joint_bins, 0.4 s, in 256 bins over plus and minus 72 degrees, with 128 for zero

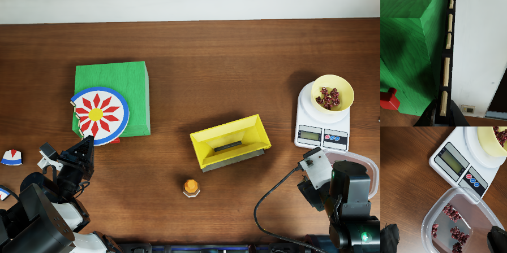R joints 0 30 28 -50 9 -35, 194 -274 138, 63 -16 -76, 37 -80 47, 71. L joints 41 93 6 69 59 -71, 292 314 109, 94 -30 -16, 15 -6 99, 11. Camera 28 40 906, 35 1 -94, -1 -100 -1

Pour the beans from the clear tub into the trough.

124 163 142 109 137 93 144 128 121 129 121 128 128 0
